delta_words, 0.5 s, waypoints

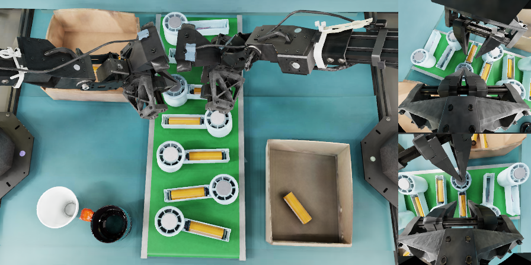R 7 698 301, -43 90 3, 9 1 100, 29. L -66 684 304, 64 73 22, 33 -1 -94, 0. Camera 781, -1 96 27, 100 1 0

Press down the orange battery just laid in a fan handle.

R right 2 down 4 away 1 tipaway 0 close 29 L left 4 down 8 tipnear 1 tipleft 1
